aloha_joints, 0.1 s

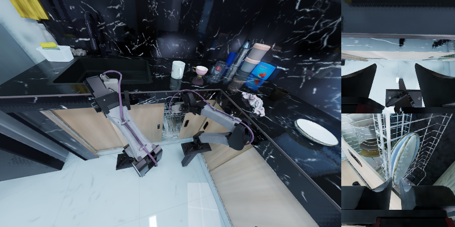R joints 26 53 42 -36 17 -76, 272 -188 -201, 72 2 -70, 69 8 72, 17. L joints 33 46 74 -66 26 19, 193 280 -69, 83 2 -56, 2 -100 1, 87. Camera -260 122 335, 65 -23 -72, -22 -97 11
[0.576, 0.809, 1.286, -1.152, 0.456, 0.333, 1.00, 0.453, 0.932, 0.738, -0.627, 0.304, -1.319, 0.19]

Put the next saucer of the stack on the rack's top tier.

[0.576, 0.809, 1.286, -1.152, 0.456, 0.333, 1.00, 0.505, 0.904, 0.761, -0.689, 0.356, -1.265, 0.25]
